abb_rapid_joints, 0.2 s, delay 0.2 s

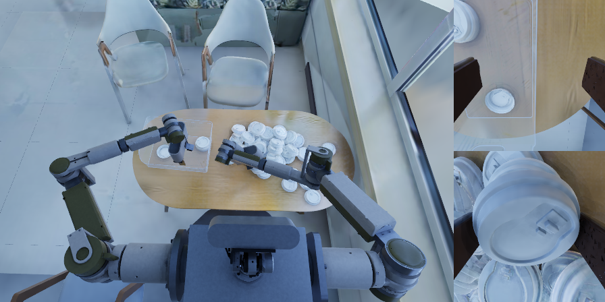R joints -30 110 -41 -133 -98 61, 495 -83 59, 8 -45 -89, -6 89 -46, 77. L joints 9 53 -100 -82 85 31, 471 258 197, 0 -1 -100, -100 8 0, 84. Camera -18 35 1268, 43 2 -90, 3 -100 -1
T_ROB_R: MoveAbsJ [-30.3,109.7,-41.5,-133.0,-98.4,60.8], vmax, fine, tool0;
T_ROB_R: g_MoveTo 76.6;
T_ROB_L: MoveAbsJ [8.9,53.4,-100.1,-82.5,85.2,31.1], vmax, fine, tool0;
T_ROB_L: g_MoveTo 84.0;

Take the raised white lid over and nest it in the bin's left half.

T_ROB_R: MoveAbsJ [-27.8,107.7,-47.1,-129.2,-99.6,62.4], vmax, fine, tool0;
T_ROB_R: g_MoveTo 35.6;
T_ROB_L: MoveAbsJ [8.9,51.1,-101.3,-86.1,78.2,32.3], vmax, fine, tool0;
